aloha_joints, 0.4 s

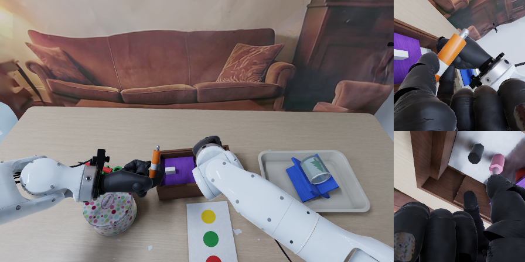R joints -59 -72 34 -86 -80 26 44, 522 -46 76, 7 25 -96, -99 16 -3, 26, tips 8 -130 189, 6 -165 191, -6 -136 119, 4 -134 105, 26 -135 103. L joints 24 -28 11 -97 135 24 32, 448 101 169, 77 -28 -57, -34 -94 0, 15, tips 21 139 188, 21 166 184, -1 143 106, 14 142 90, 39 133 86. Camera 89 -14 686, 69 0 -73, -1 -100 -1
[0.424, -0.483, 0.194, -1.694, 2.357, 0.416, 0.551, 0.16, 0.021, 0.139, 0.188, 0.021, 0.166, 0.184, -0.001, 0.143, 0.106, 0.014, 0.142, 0.090, 0.039, 0.133, 0.086, -1.021, -1.250, 0.594, -1.499, -1.398, 0.453, 0.772, 0.29, 0.008, -0.130, 0.189, 0.006, -0.165, 0.191, -0.006, -0.136, 0.119, 0.004, -0.134, 0.105, 0.026, -0.135, 0.103]

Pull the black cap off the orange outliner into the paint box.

[0.424, -0.483, 0.194, -1.694, 2.357, 0.416, 0.551, 0.00, 0.020, 0.139, 0.189, 0.021, 0.166, 0.185, -0.001, 0.143, 0.106, 0.014, 0.142, 0.090, 0.039, 0.133, 0.086, -1.097, -1.231, 0.679, -1.525, -1.287, 0.439, 0.637, 0.31, 0.009, -0.131, 0.189, 0.007, -0.164, 0.190, -0.006, -0.136, 0.119, 0.004, -0.134, 0.105, 0.026, -0.135, 0.103]
